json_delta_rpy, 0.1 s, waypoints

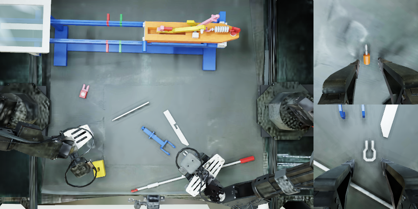R -176 -138 21, 26 30 -92, 75 -67 0, 42. L -85 263 20, 0 2 -100, -50 87 2, 31. Camera 10 -13 839, 2 0 -100, 0 -100 0

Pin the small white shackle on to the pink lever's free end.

{"right": {"position": {"x": 6.9, "y": 3.3, "z": -5.9}, "rotation": {"roll": 0.4, "pitch": -0.2, "yaw": -1.0}, "grip": 0.69}, "left": {"position": {"x": 1.2, "y": -1.7, "z": -4.2}, "rotation": {"roll": -0.3, "pitch": 0.0, "yaw": -0.1}}}
